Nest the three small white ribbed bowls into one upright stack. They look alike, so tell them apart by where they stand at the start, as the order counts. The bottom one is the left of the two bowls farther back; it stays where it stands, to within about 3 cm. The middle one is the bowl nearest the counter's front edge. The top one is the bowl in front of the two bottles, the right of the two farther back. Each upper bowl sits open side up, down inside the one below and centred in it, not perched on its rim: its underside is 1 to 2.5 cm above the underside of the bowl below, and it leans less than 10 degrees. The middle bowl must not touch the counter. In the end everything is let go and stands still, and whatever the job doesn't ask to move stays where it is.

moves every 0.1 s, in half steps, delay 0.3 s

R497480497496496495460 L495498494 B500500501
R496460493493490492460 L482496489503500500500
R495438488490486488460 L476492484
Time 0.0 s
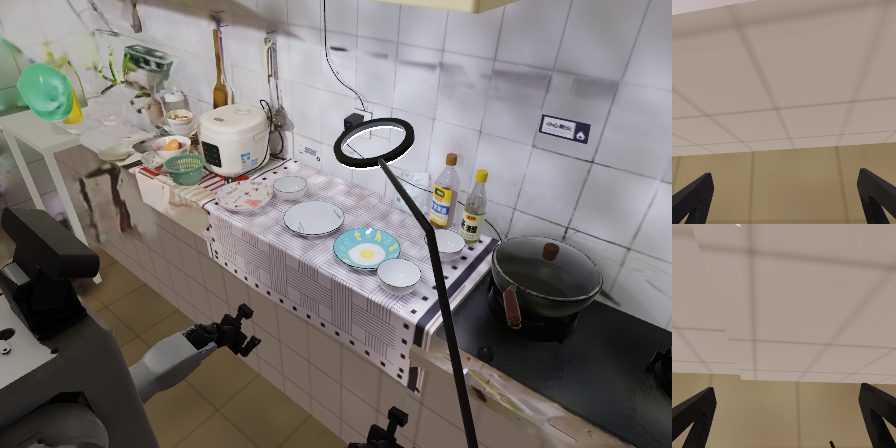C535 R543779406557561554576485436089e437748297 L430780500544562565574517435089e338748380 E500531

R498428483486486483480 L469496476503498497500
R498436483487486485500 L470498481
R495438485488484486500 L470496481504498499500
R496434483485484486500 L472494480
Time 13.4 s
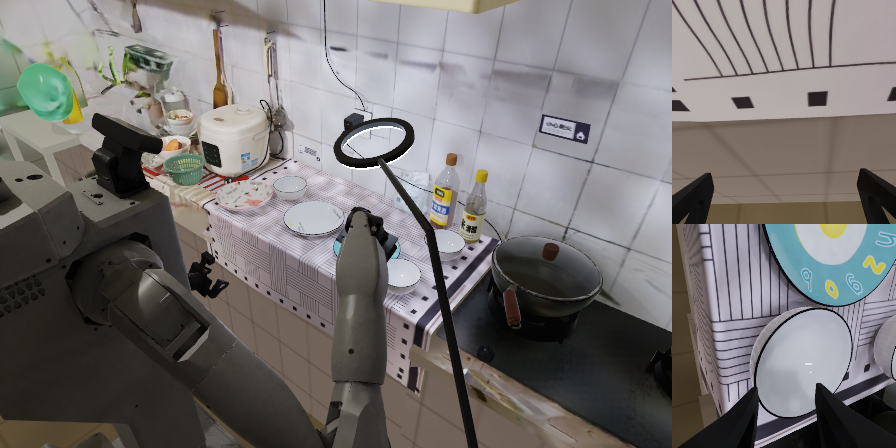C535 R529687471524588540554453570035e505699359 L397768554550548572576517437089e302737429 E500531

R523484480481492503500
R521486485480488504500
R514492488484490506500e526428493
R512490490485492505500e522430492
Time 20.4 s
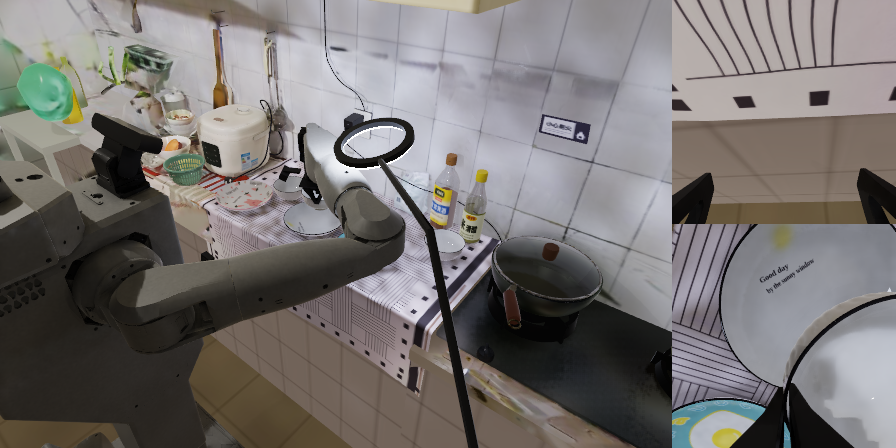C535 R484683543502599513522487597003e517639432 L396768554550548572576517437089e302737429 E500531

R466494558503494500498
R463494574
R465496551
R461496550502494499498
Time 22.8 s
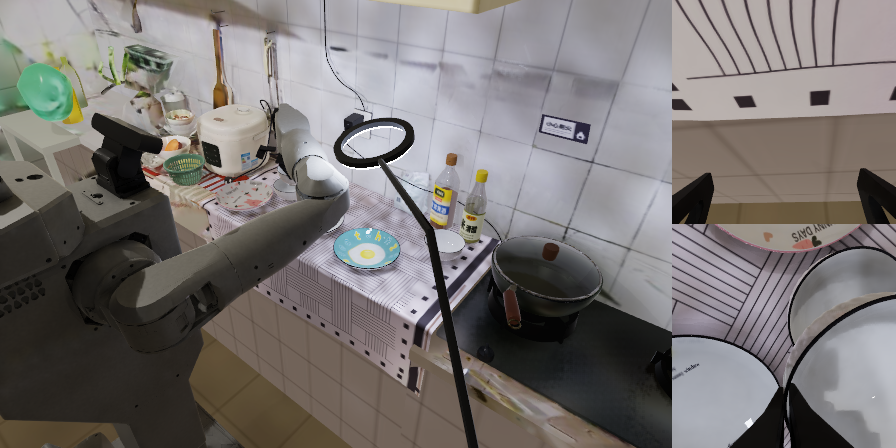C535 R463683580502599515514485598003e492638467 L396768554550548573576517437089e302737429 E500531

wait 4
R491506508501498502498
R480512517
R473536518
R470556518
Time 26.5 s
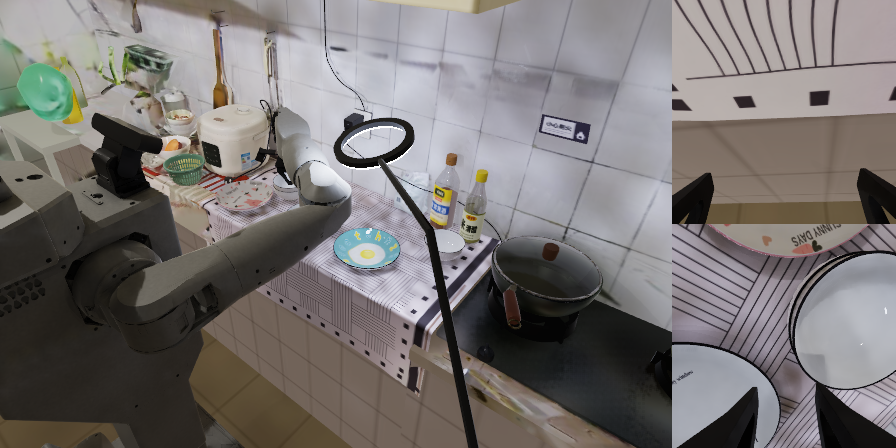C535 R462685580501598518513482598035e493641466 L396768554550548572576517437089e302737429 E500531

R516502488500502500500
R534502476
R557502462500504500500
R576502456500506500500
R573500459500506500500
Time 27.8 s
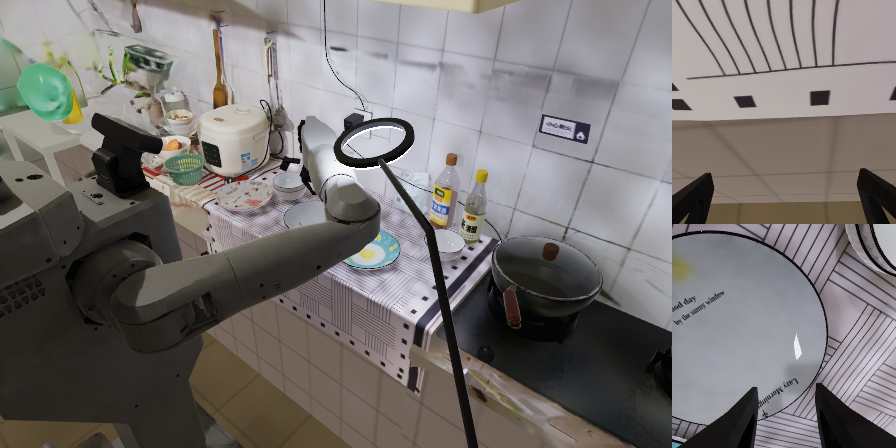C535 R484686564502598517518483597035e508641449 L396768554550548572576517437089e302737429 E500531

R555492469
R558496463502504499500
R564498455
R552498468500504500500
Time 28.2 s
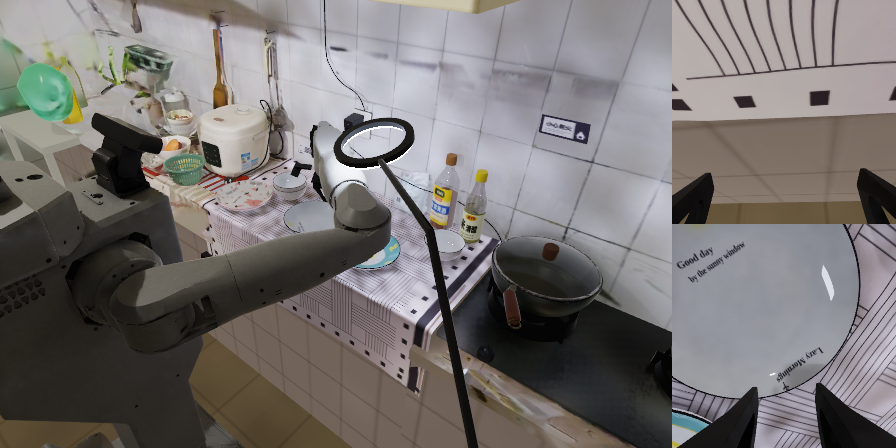C535 R493687557502599516520484597035e513641441 L396768554550548572576517437089e302737429 E500531

R555498466
R557500462500504500500
R564500455
R552500466
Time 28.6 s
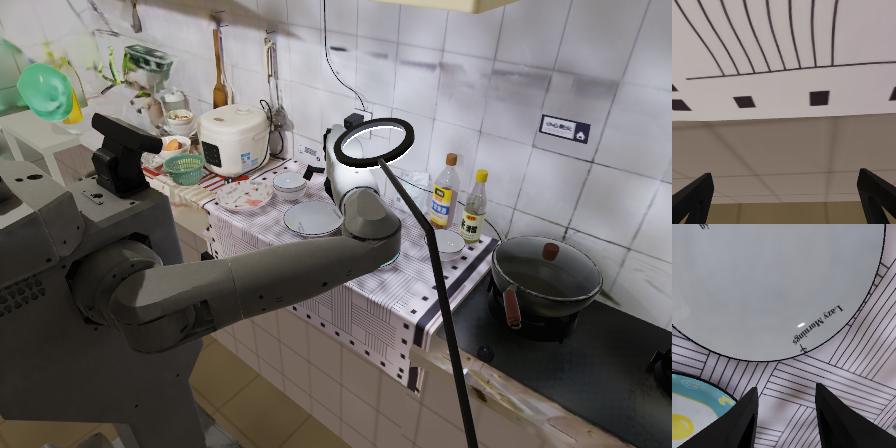C535 R502687550502599516522484596035e517641433 L396768554550548572576517437089e302737429 E500531

R554498464500504497500
R557498462500504497500
R564500455
R553498467
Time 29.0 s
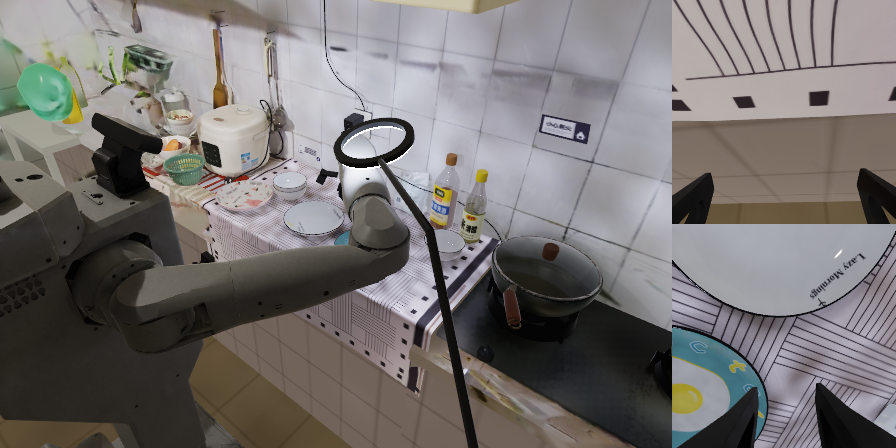C535 R512687543502599516524484596035e520641426 L396768554550548572576517437089e302737429 E500531

R556498464500506500500
R558498460
R566498454499504498500
R552498463
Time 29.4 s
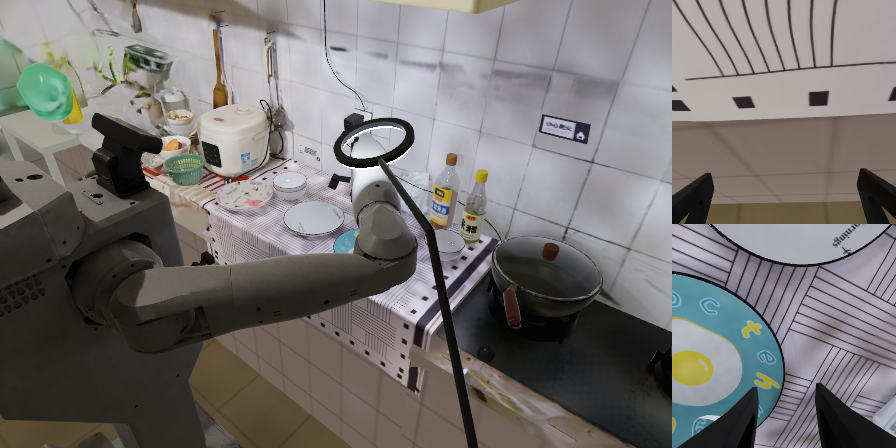C535 R521687536503599516525484595035e523642419 L396768554550548572576517437089e302737429 E500531

R554498464
R557498462502502499500
R566498454502504499500
R554498464
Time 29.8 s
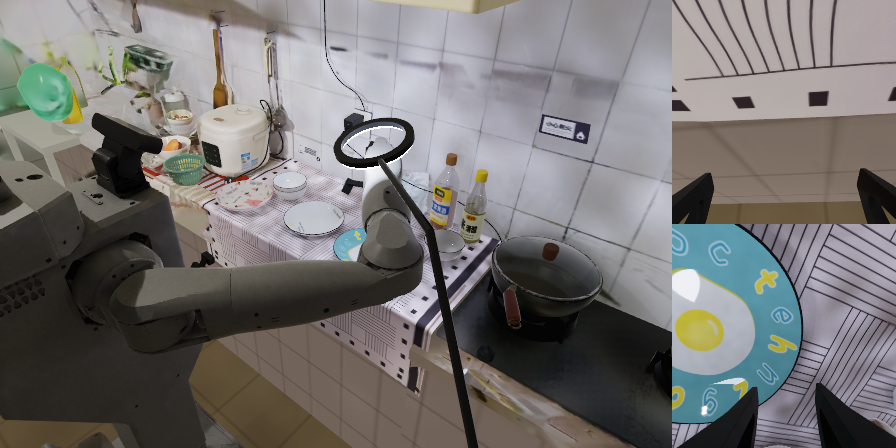C535 R531688529503599515527484595035e524642412 L396768554550548572576517437089e302737429 E500531

R556498464499506498500
R557498462
R564500455499504498500
R552498463
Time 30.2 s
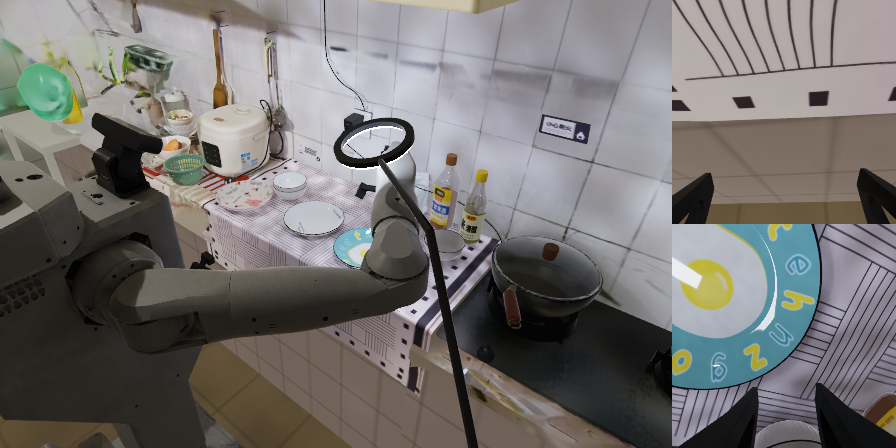C535 R540688523503599516530484594035e526642406 L396768554550548572576517437089e302737429 E500531

R557498462
R558498460502502499500
R566498454502504499500
R551498464
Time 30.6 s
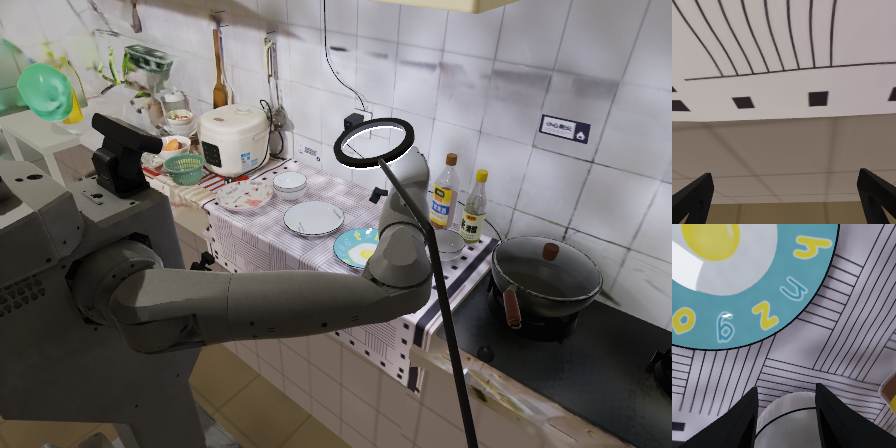C535 R550688516504599515532485594035e526642401 L397768554550548572576517437089e302737429 E500531

R551498464
R545498469499502498500
R542498472
R539498474
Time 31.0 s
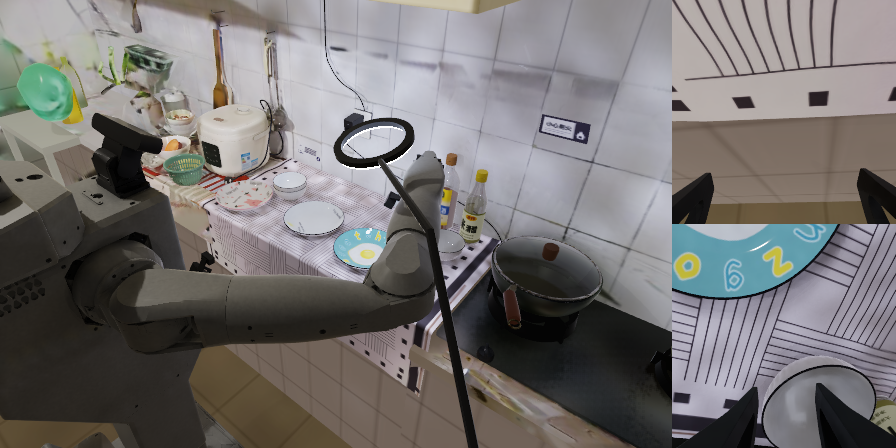C535 R559688509504599515533484593035e527643397 L396768554550548572576517437089e302737429 E500531

R532498475499504498500
R527498479
R521498485
R519498486
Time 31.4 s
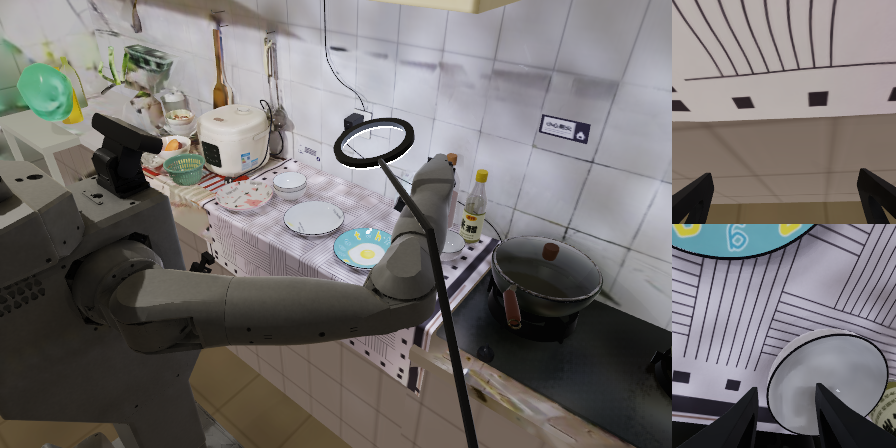C535 R565688505504599515534484593035e527643395 L397768554550548572576517437089e302737429 E500531

R519498486
R519498486
R521498485
R518498487
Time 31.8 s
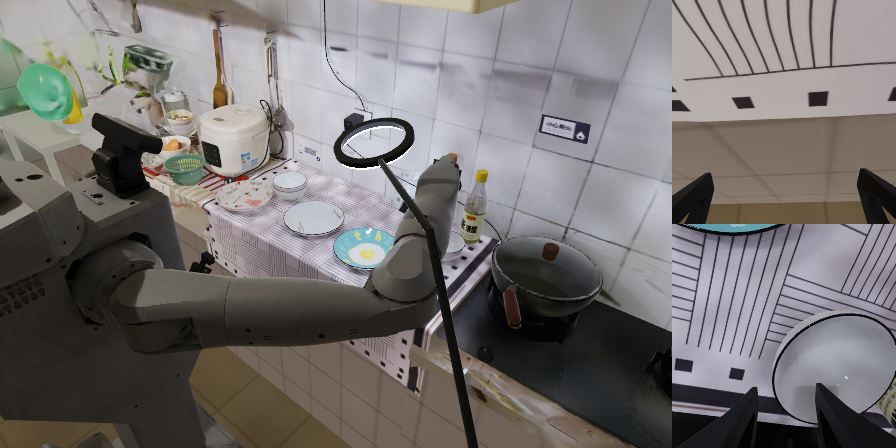C535 R568688503504599515535485593035e527643393 L397768554550548572576517437089e302737429 E500531

R512498490
R508498493
R506498495
R505498496
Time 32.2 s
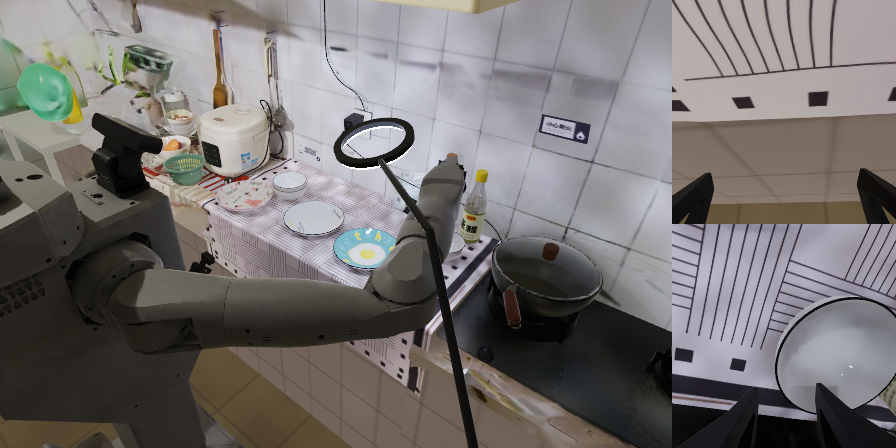C535 R571688501504599515535485592035e527643393 L397768554550548572576517437089e302737429 E500531

R505498496
R505498496
R503500497
hold
hold
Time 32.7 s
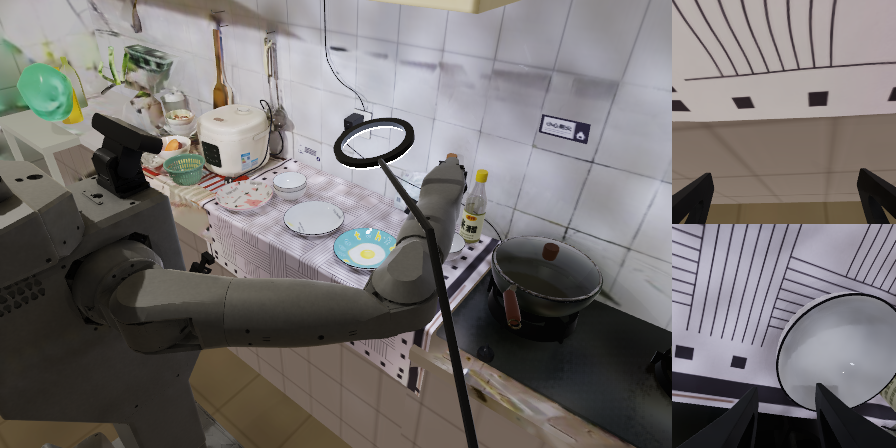C535 R571688501505599515535485593035e527643392 L397768554550548572576517437089e302737429 E500531

hold
R502506499
R500516497
R502528496
R502538496
R502548499
R498554501501500502500
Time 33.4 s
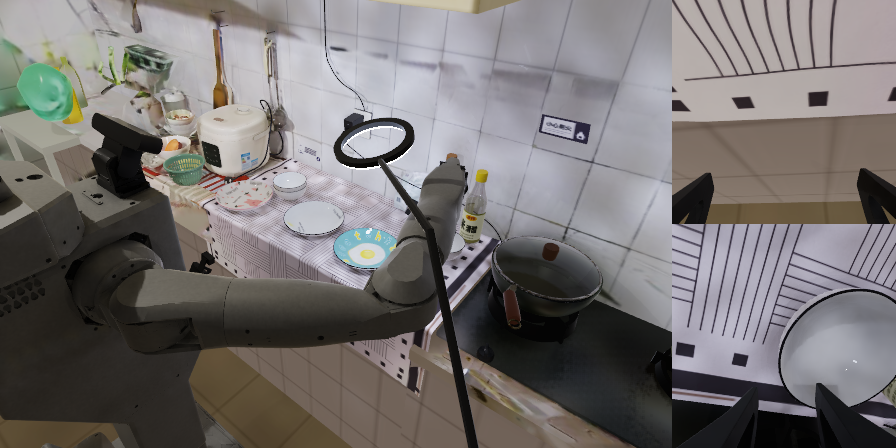C535 R572689500505599514535485592035e527643392 L397768554550548572576517437089e302737429 E500531

R498546504e498530501
R498538504e498528504
R498528504
R498522504
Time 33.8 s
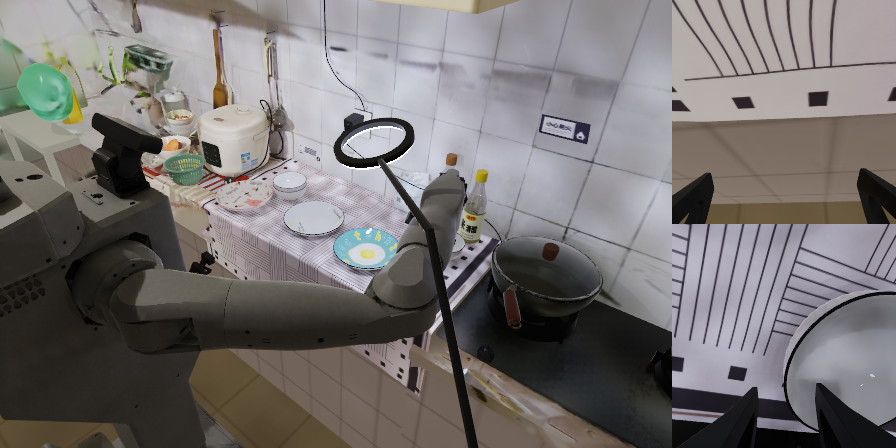C535 R572697500505599515535484592035e527646391 L397768554550548572576517437089e302737429 E500531

R498508507502500499490
R497502508502500499490
R497500505502500499494
R497500505
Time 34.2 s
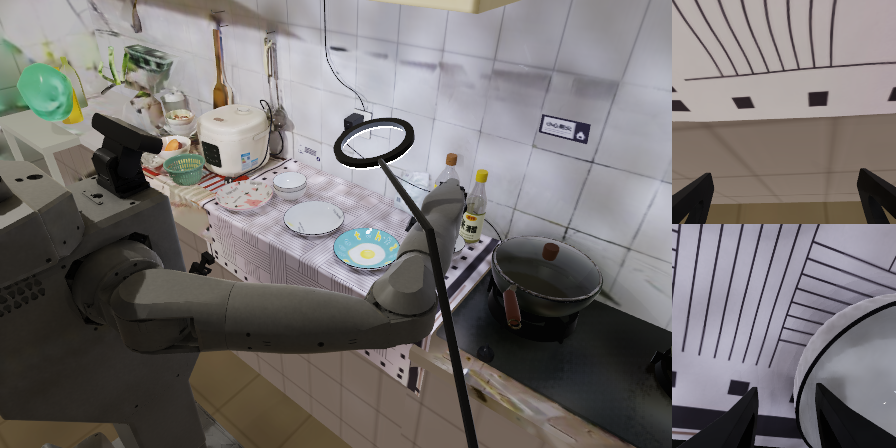C535 R573702499505599514536485592034e527649391 L397768554550548572576517437089e302737429 E500531

R497502505
R497502505
R497500503500500500475
R497500503500500500475
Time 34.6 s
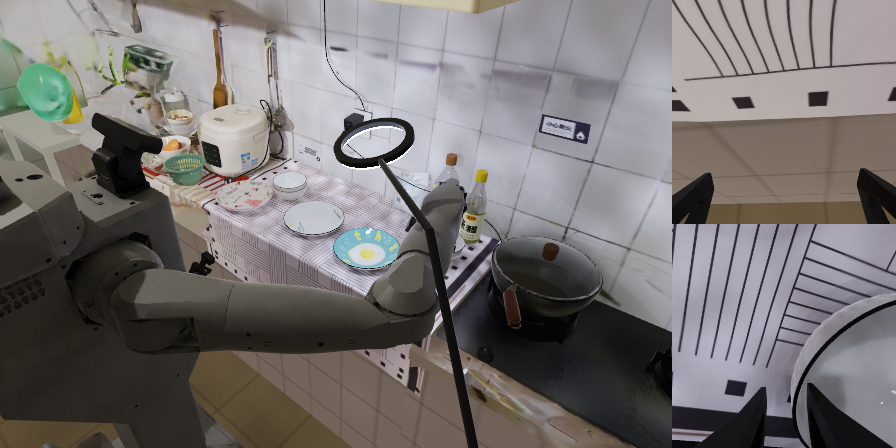C535 R573702500505599515535484592025e527650391 L397768554550548572576517437089e302737429 E500531

R497500503500500500488
hold
hold
hold
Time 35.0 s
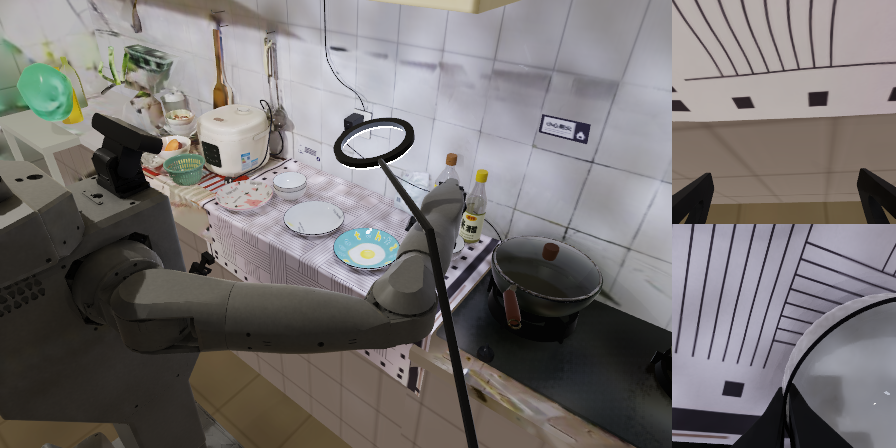C535 R573702500506599515535484592003e527649392 L397768554550548572576517437089e302737429 E500531

R497478500
R495456497500498500498
R490422495500496500498
R493390498504496499498
R468386517506496500498
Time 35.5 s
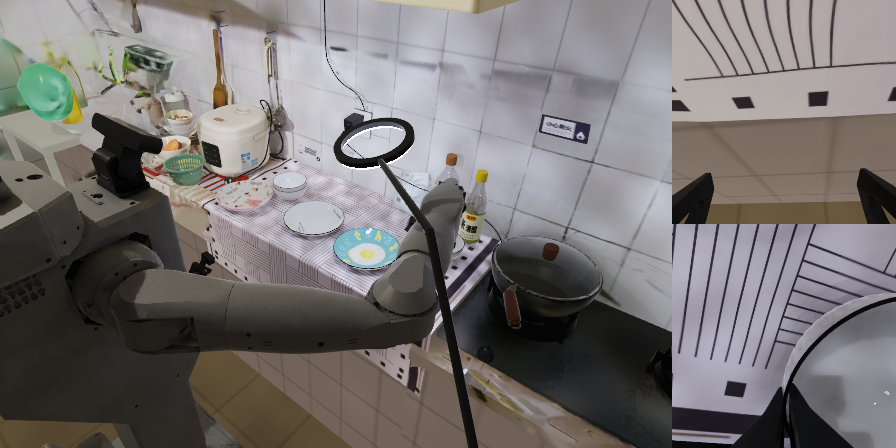C535 R572701499505599514535485592003e527649391 L397768554550548572576517437089e302737429 E500531

R445400537506496498498
R431444549503496500498
R429478556503494500498
R435494554503494500498
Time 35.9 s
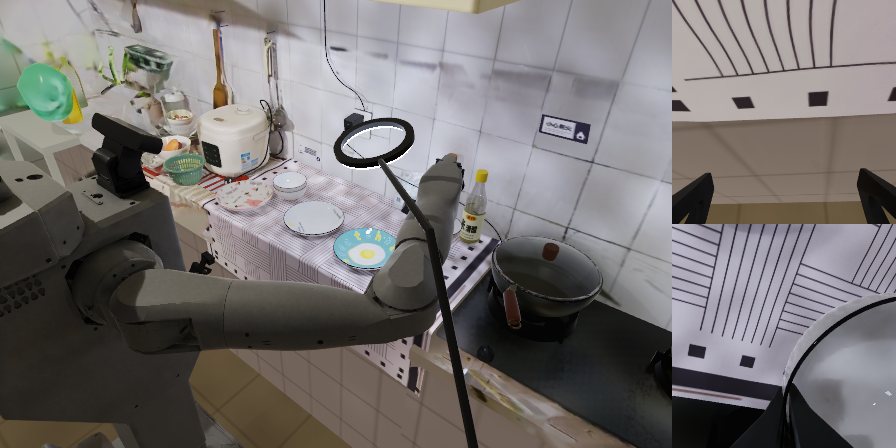C535 R568684500505599514533485593003e527644392 L397768554550548572576517437089e302737430 E500531

R456496535
R459496535
R452494542502498499498e497482530
R443494550e496480535
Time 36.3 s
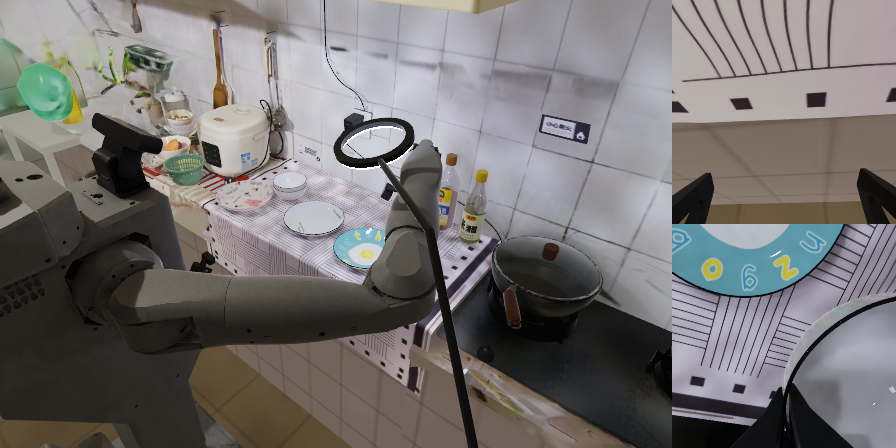C535 R555680509504599514530485594003e527641396 L397768554550548572576517437089e302737430 E500531

R453486544503496500498
R452482545504494502498
R450488546
R444492549503498500498
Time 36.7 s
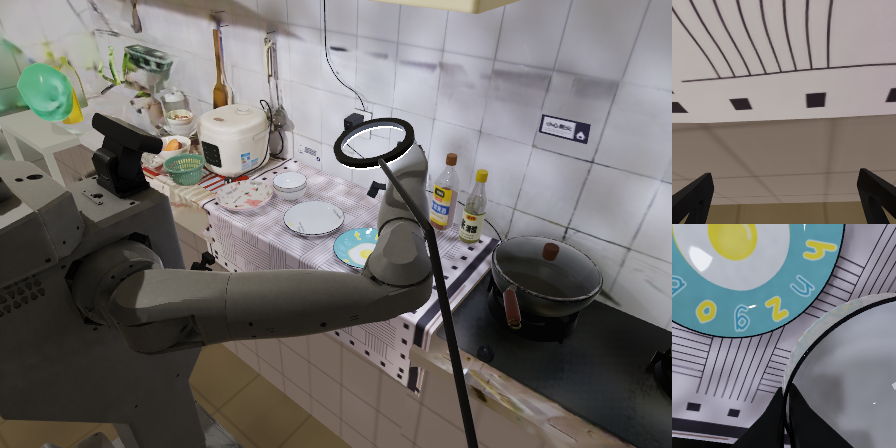C535 R545681516504599513529486595003e526640401 L397768554550548572576517437089e302737430 E500531

R456492538
R452494542502496499498
R449492545503496500498
R443492550
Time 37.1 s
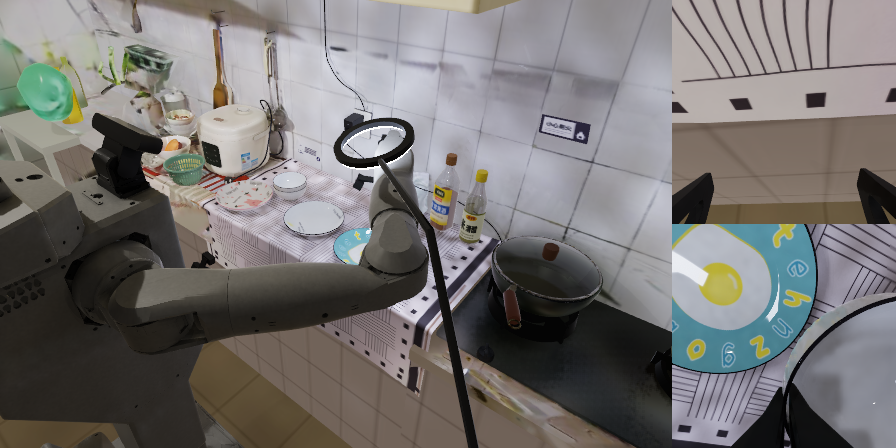C535 R536680524504599514527486595003e525639408 L397768554550548572576517437089e302737430 E500531

R456492541
R455492539503496500498
R450494543
R443492550503498500498
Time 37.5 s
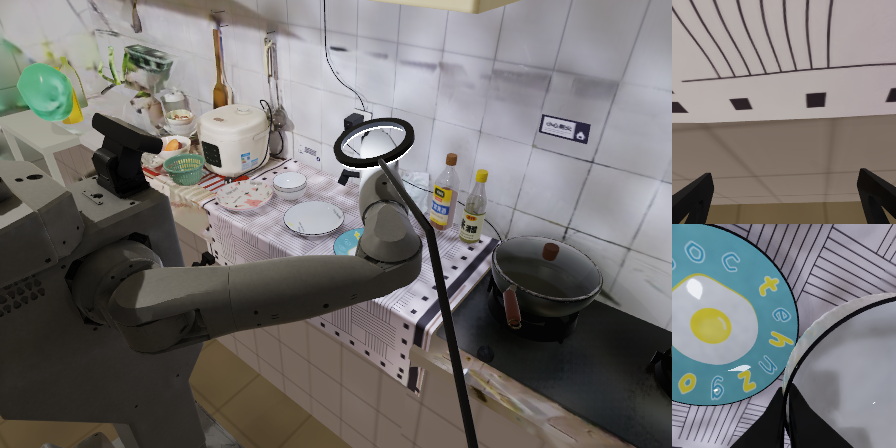C535 R526680531504599514525486596003e523638415 L397768554550548572576517437089e302737430 E500531

R455492542
R452492542503496500498
R450494546
R445494550503498500498
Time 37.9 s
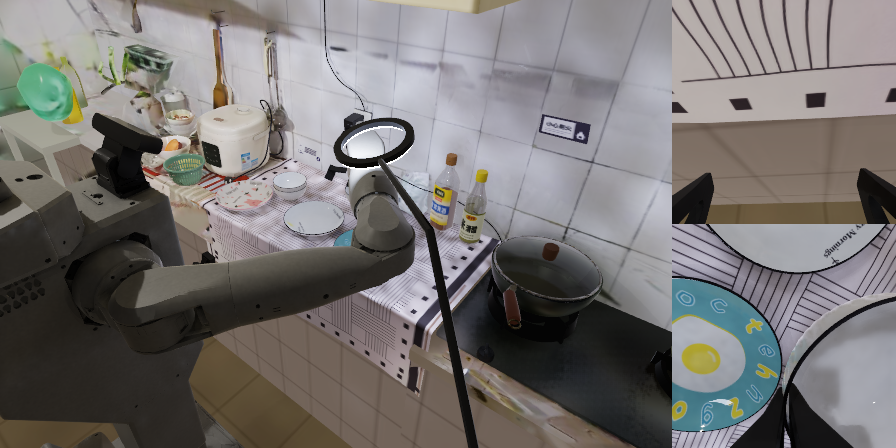C535 R516680539503599514523486596003e521638423 L397768554550548572576517437089e302737430 E500531

R456494541
R453494541503496500498
R449494545503496500498e477486544
R444492551e472486551
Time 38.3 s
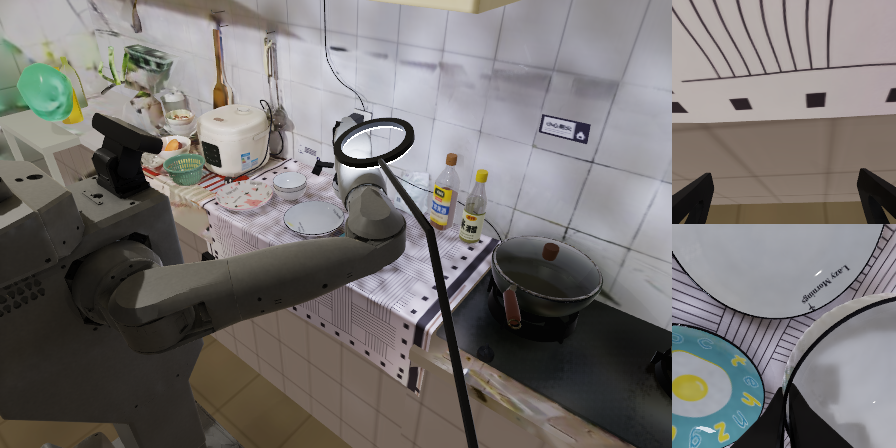C535 R507680547503599514522485597003e518637431 L397768554550548572576517437089e302737430 E500531

R453488541
R450486541503496500498
R452490545
R448492550500498500498
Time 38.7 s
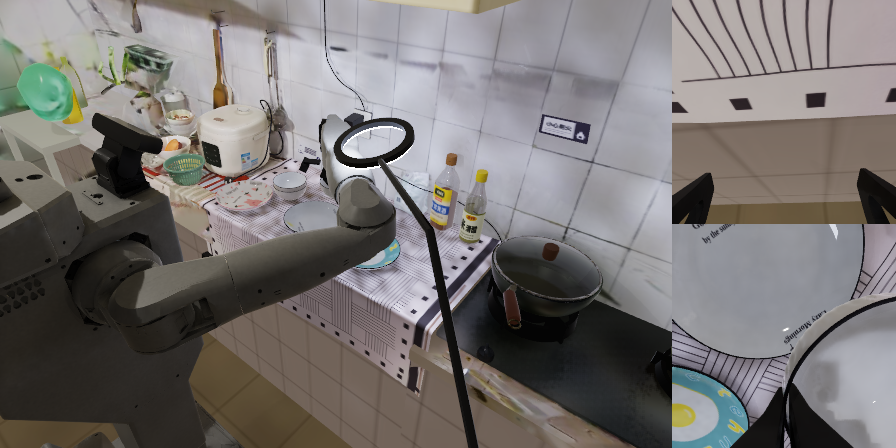C535 R497681554503599514519485597003e514636439 L397768554550548572576517437089e302737430 E500531

R455492539
R448492540
R447492543503498500498
R449492547
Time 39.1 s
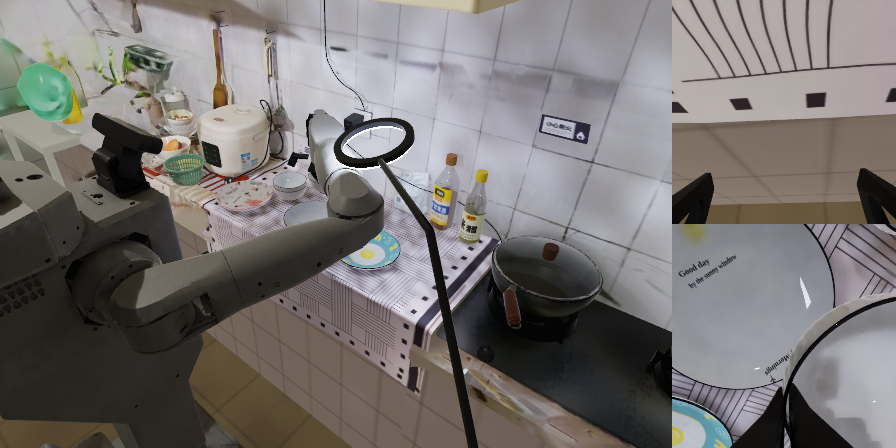C535 R486680563503599514517485597003e508636448 L397768554550548572576517437089e302737430 E500531

R456492538503496500498
R461492534
R469492532
R474494528
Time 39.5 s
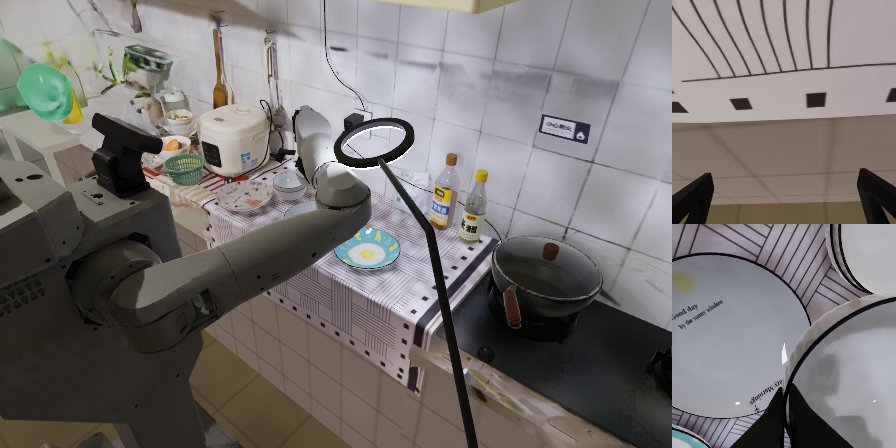C535 R478680569502599514516486598003e502636455 L397768554550548572576517437089e302737430 E500531

R477494523
R480494520501498502498
R486492517
R491494514
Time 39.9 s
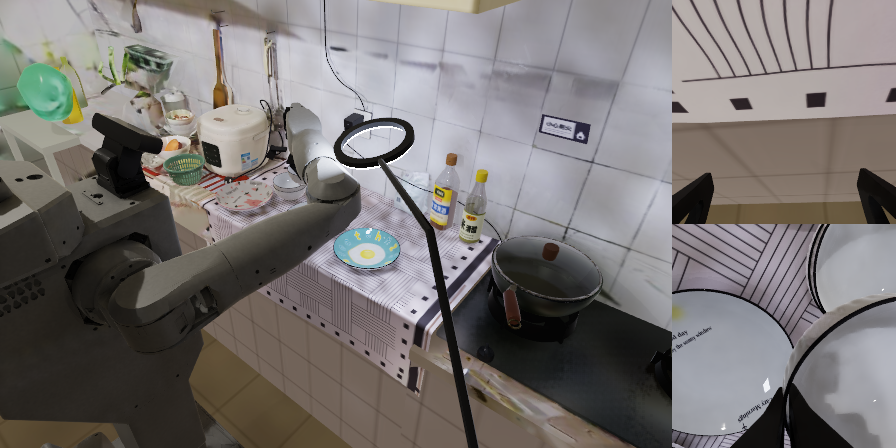C535 R471680574502599514515485598003e498636461 L397768554550548572576517437089e302737430 E500531

R489494512
R489494512
R489494512
R492494509
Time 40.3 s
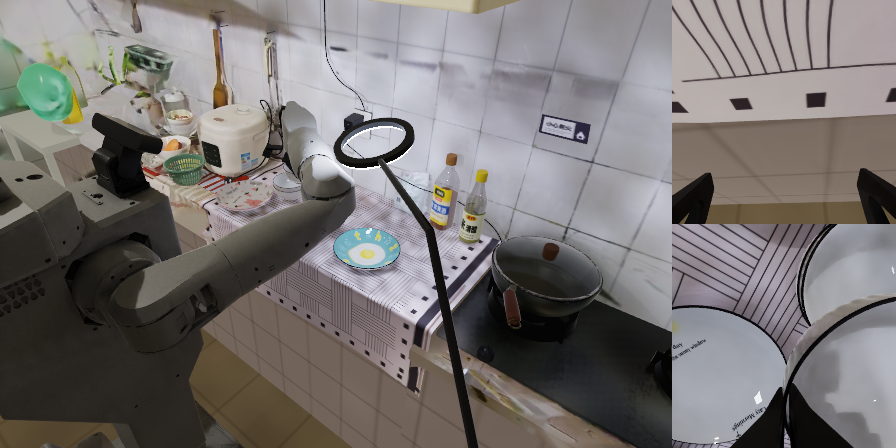C535 R468680577502599515515485598003e495636464 L397768554550548572576517437089e302737430 E500531

R497494505
R503494503
R505494503
R504494502
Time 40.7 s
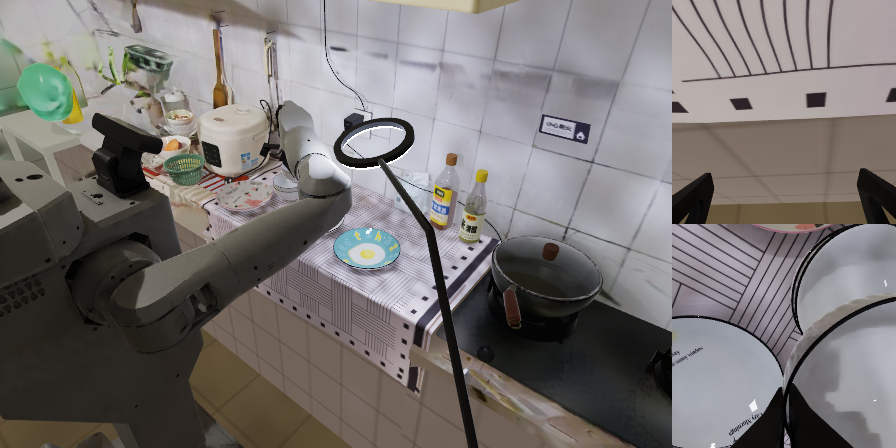C535 R466680578502599515514485598003e493636465 L397768554550548572576517437089e302737430 E500531

R503496503
hold
hold
hold
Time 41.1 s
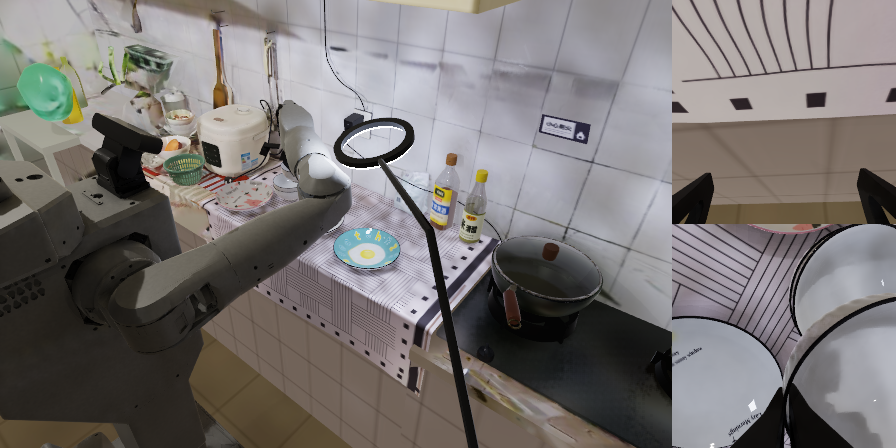C535 R466680579502599515515485598003e493636466 L397768554550548572576517437089e302737430 E500531

hold
R485502510
R470506521502498499498
R454528529
R446550529
R460546519
R483544504
R500540500
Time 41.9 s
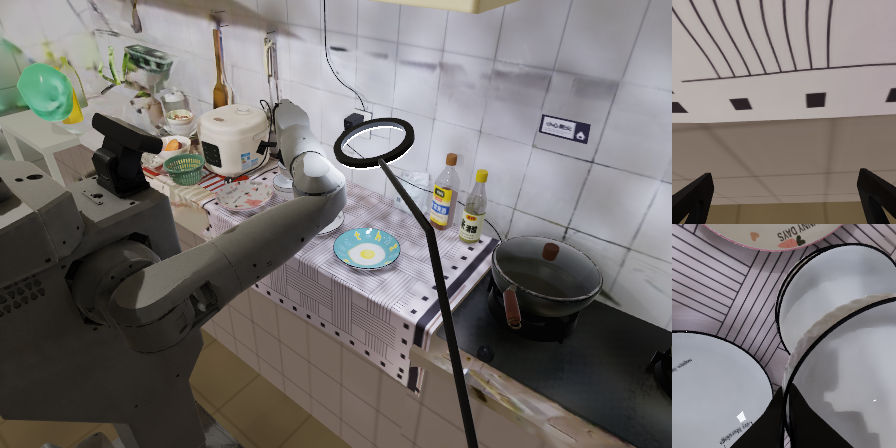C535 R462681583502599517514483598003e490636468 L397768554550548572576517437089e302737430 E500531

R510530502
R507532499
R506526498
R506520498
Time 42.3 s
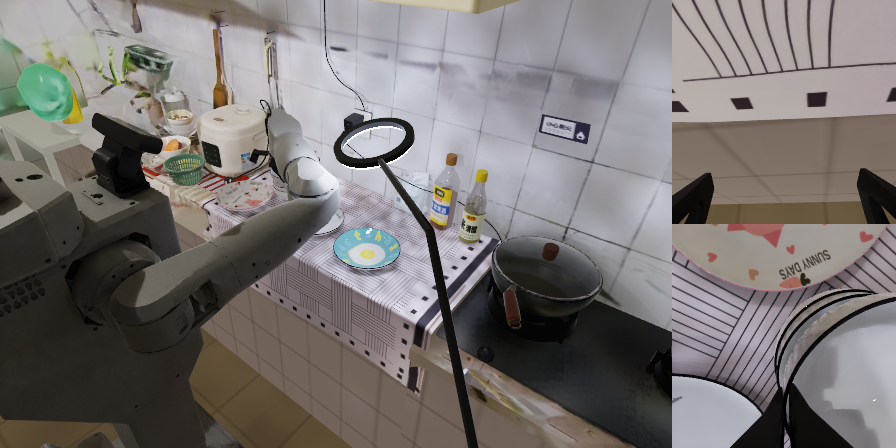C535 R456689585501599516512484598003e486640471 L397768554550548572576517437089e302737430 E500531

R503516497
R502514499502502499498
R502512499e502518499
R502510499e502516499
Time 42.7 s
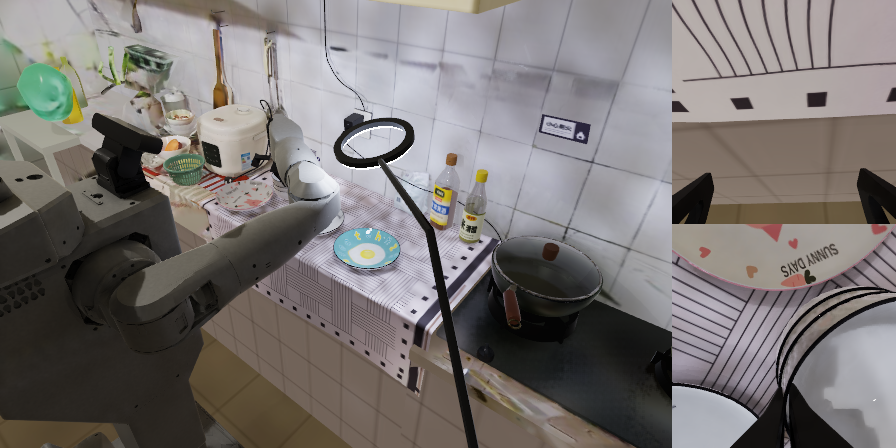C535 R457692585501599516513484598003e487643471 L397768554550548572576517437089e302737430 E500531

R500508497500500500516
R502506496497500500516
R502506496497500500513
R500506497
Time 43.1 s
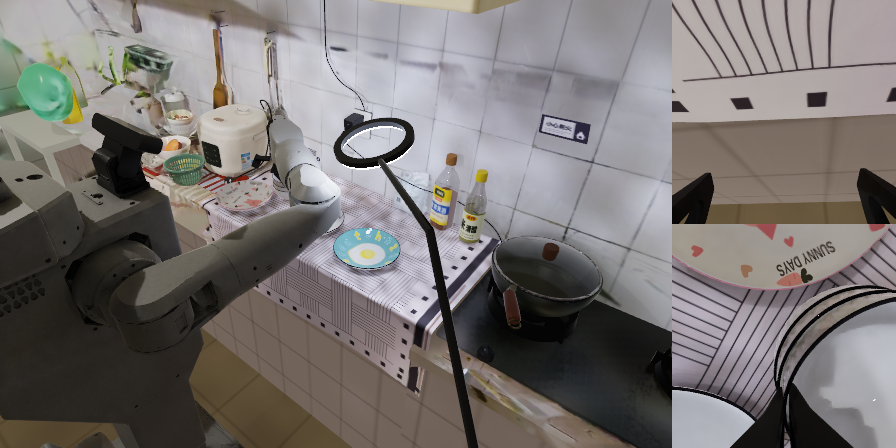C535 R458693585502598517514483598004e487644471 L397768554550548572576517437089e302737430 E500531

R500506497
R499504496
R500502497
R499482496500500500519
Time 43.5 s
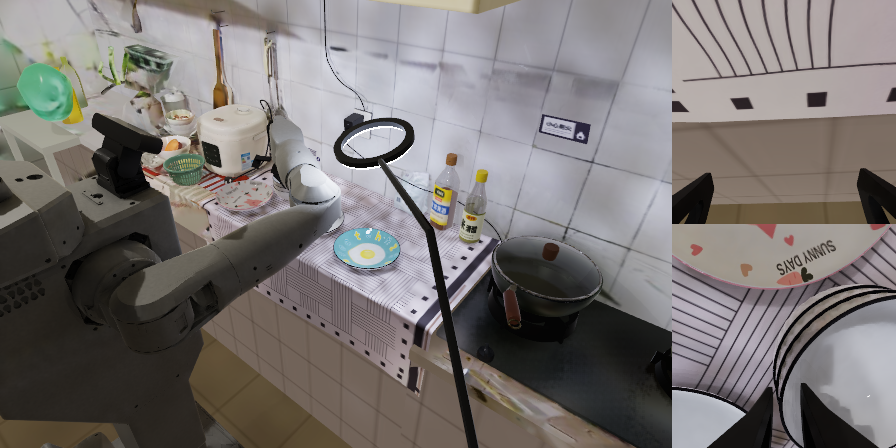C535 R458693585502598517514483598017e487644471 L397768554550548572576517437089e302737430 E500531

R499462493500500500519
R496438471500500500512
R496422453
R499434448503500500528
R505456456502502499528
